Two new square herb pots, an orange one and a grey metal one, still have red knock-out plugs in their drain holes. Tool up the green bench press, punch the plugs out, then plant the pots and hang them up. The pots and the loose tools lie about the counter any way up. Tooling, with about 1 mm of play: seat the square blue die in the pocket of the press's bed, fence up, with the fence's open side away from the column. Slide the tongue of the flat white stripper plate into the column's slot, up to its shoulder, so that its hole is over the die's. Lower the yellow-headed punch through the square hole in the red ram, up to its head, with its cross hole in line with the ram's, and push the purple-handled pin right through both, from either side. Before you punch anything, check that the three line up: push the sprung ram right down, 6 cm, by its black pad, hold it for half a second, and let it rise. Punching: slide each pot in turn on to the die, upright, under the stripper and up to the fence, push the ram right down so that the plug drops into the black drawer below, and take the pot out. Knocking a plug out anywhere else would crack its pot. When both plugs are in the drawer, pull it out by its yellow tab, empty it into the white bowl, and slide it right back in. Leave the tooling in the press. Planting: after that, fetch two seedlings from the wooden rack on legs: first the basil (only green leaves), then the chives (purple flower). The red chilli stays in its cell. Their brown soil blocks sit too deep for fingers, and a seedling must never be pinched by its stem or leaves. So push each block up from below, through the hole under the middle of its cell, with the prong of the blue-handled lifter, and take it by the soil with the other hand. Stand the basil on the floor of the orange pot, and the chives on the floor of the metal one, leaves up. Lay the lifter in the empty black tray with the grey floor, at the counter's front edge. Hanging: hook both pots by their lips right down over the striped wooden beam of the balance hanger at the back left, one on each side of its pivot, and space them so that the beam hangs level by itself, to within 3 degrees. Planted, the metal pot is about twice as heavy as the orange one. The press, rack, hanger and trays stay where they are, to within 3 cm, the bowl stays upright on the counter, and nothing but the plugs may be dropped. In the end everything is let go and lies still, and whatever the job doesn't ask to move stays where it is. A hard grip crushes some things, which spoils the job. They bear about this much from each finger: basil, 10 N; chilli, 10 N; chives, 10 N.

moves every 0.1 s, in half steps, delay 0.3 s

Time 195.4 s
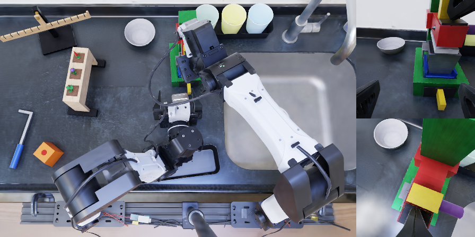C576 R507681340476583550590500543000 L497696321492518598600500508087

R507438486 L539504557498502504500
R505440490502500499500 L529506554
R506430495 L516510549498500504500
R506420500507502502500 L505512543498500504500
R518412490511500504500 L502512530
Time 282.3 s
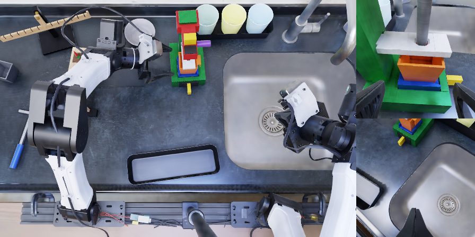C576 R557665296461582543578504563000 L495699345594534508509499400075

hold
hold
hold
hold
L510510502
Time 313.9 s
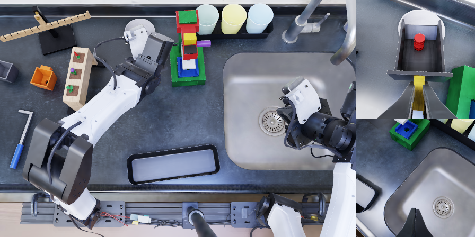C576 R558663298463580546578500563000 L474697350485574566594489533010

L524524524499506490491
L524528524499506490491
L524524524499506490491
L524520524501506489491
L525518523501506489491
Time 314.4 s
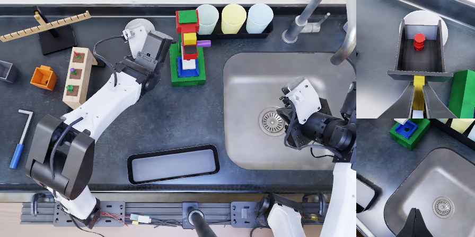C576 R558663298463580546578500563000 L473698351484574565593490535010

L525518523501506489491
L527518522501506489491
L527518522501506489491
L524514519501506492491
L519500516502504493491
L512490514505502493491
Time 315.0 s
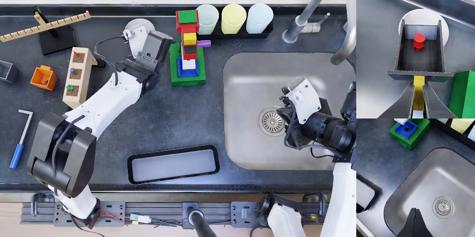C576 R558663298463580546578500563000 L473700352484575565593490534010

L506488510
L503496503
hold
hold
hold
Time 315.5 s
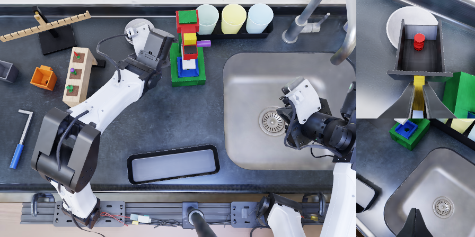C576 R558663298463580546578500563000 L476701354489574566593485532010

L504502489488502489491
L508502482476504478491
L509498479466504466491
L506498476460504460491
L506500473458504457491
L506504471456504456491
L507508468456506456491
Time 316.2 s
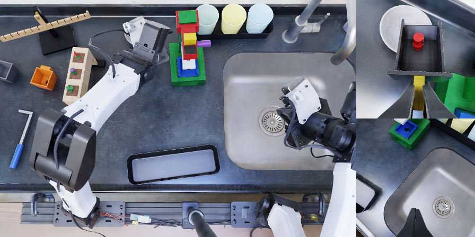C576 R558663298463580546578500563000 L477698356499578562591476533010

L505506466455506454491
L502506466455508454491
L502502469455508451491
L499502469457508450491
L498504470457508450491
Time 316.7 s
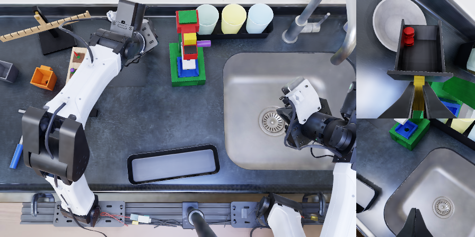C576 R558663298463580546578500563000 L475693358521584549582457539010

L498504470457508450491
L498504470460510450491
L498502470458512449491
L498502470460512448491
L498502473460512448491
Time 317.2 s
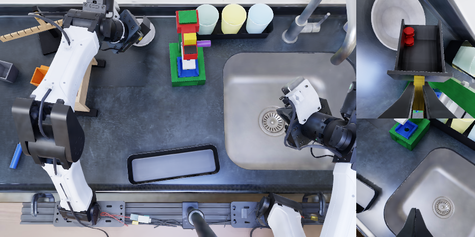C576 R558663298463580546578500563000 L470690362543582536568444547010

L497502469460512448491
L502502469462512451491
L505502466468512454491
L510500465470510460491
L514498464474510464491
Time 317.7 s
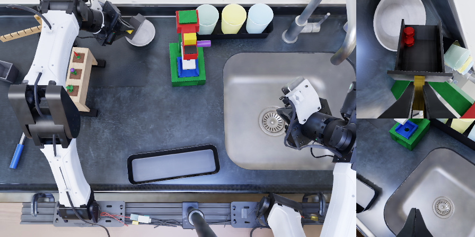C576 R558663298463580546578500563000 L463690366565572524551435557010

L515498468477508470491
L513500470479508473491
L510502472479506473491
L507504475481506475491
L508504472480506477491
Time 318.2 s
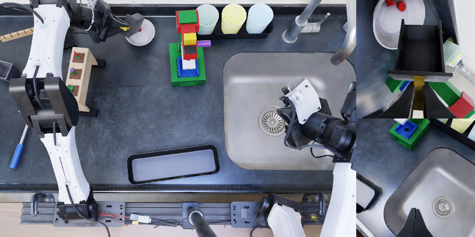C576 R558663298463580546578500563000 L461690367573565520543433560010

L513502470481506482491
L518500466483506483491
L520500465483506483491
L518500466483506483491
L518500466484506485491
